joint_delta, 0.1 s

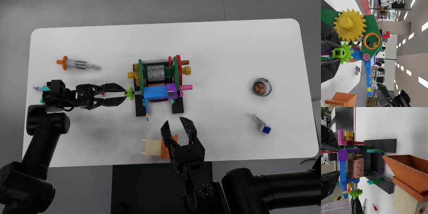R joints -49 -53 88 -148 99 -6 82, 353 -46 203, 78 21 -59, -21 97 6, 38. L joints -36 29 -44 -37 51 -29 -88, 462 127 117, 5 -100 0, -100 -5 8, 20. Camera 284 -8 867, 17 1 -99, -3 -100 -1

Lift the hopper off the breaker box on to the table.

R499415459470403488396501 L500502500501500501499487
